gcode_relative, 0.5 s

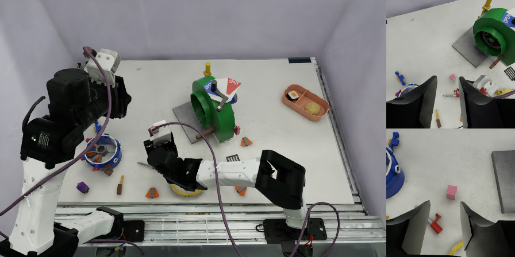R 263 156 141, 86 40 -31, 41 -91 -4, 43. L 264 212 417, 86 -30 -41, -32 -95 0, 31. Camera -165 18 971, 51 2 -86, -1 -100 -2

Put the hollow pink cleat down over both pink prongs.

T1 G91 G1 X-2.6 Y8.1 Z-58.0 A-3.0 B0.3 C-3.2 S43.0
T2 G91 G1 X0.1 Y0.0 Z-0.5 A0.0 B0.0 C0.0 S31.6
